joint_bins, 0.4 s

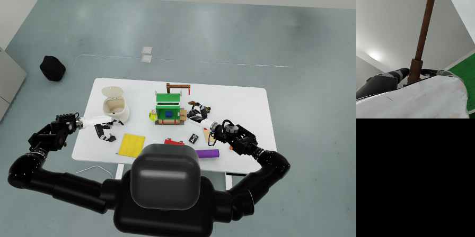R joints 57 -41 17 91 105 -11 -3, 515 -114 146, 98 17 10, -4 68 -73, 16, tips -25 136 200, -33 172 214, -39 127 163, -60 130 156, -82 134 150. L joints -59 78 -8 -82 73 -27 -44, 322 289 157, -45 -68 -58, 87 -49 -10, 91, tips 26 92 187, 23 213 189, 37 127 148, 58 132 141, 79 136 135. Camera -81 -48 1099, 47 2 -88, 4 -100 -1

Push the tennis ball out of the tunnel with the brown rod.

121 136 144 136 177 132 145 0 128 128 128 128 128 128 128 128 128 128 128 128 128 128 128 128 128 128 128 128 128 128 255 128 128 128 128 128 128 128 128 128 128 128 128 128 128 128
